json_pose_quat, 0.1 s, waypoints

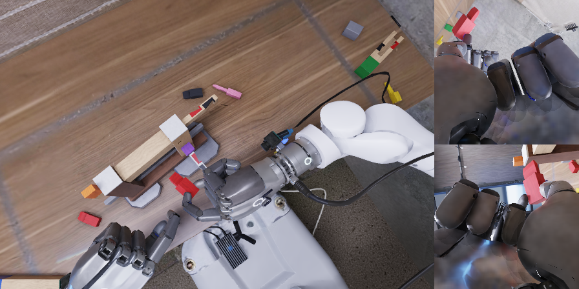R 434 28 245, 56 65 -51, 27 -73 -63, 20, tips -20 -149 233, -17 -173 233, -4 -138 138, 19 -142 130, 32 -145 124. L 411 91 286, 47 -69 -55, 10 -57 81, 32, tips -49 147 229, -47 186 230, -18 138 131, 4 142 127, 22 145 123. Camera 386 2 768, 18 -11 -98, -54 -84 0
{"right": {"position": [0.434, 0.028, 0.245], "rotation": [0.370, -0.869, -0.015, -0.327], "gripper": 0.020, "thumb": [-0.020, -0.149, 0.233], "index": [-0.017, -0.173, 0.233], "middle": [-0.004, -0.138, 0.138], "ring": [0.019, -0.142, 0.130], "little": [0.032, -0.145, 0.124]}, "left": {"position": [0.411, 0.091, 0.286], "rotation": [0.435, 0.866, 0.157, 0.191], "gripper": 0.032, "thumb": [-0.049, 0.147, 0.229], "index": [-0.047, 0.186, 0.230], "middle": [-0.018, 0.138, 0.131], "ring": [0.004, 0.142, 0.127], "little": [0.022, 0.145, 0.123]}}

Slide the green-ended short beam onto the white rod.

{"right": {"rotation": [0.369, -0.870, -0.016, -0.326], "gripper": 0.000, "index": [-0.017, -0.174, 0.233]}, "left": {"position": [0.437, 0.073, 0.269], "rotation": [0.435, 0.866, 0.156, 0.191]}}
